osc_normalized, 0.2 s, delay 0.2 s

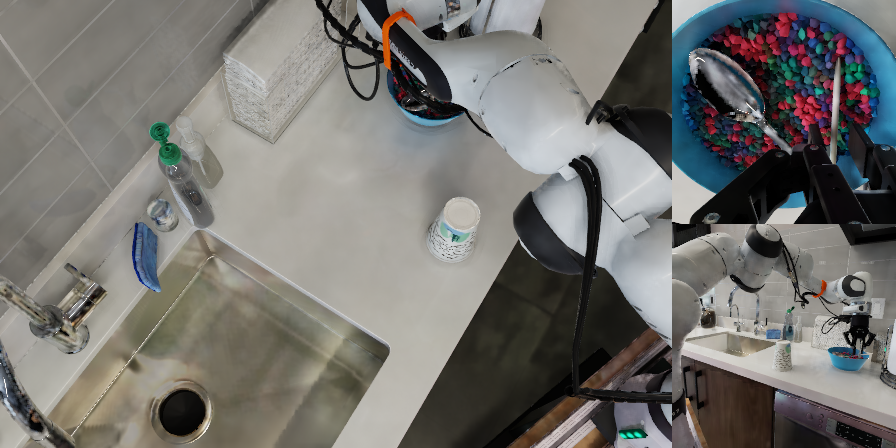R 703 -95 71, -17 -15 -97, 69 -73 -1, 26. Camera 219 508 1062, 31 -23 -92, -60 -80 0

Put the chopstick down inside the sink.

[0.002, 0.000, -0.001, 0.000, 0.000, 0.000, 0.40]
